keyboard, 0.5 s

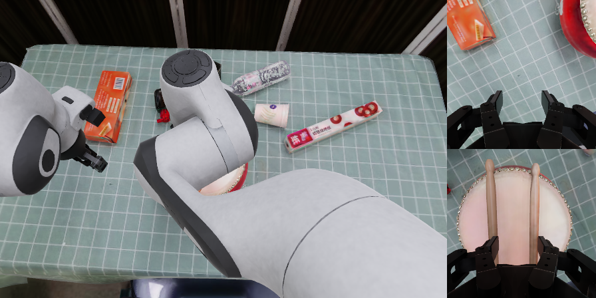R -43 668 246, 1 100 1, 87 -1 -49, 52. L -303 663 220, -1 100 0, 87 1 -49, 53. Camera 859, 1 94 35, 100 -1 0

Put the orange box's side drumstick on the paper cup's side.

R> a19 f2 w12
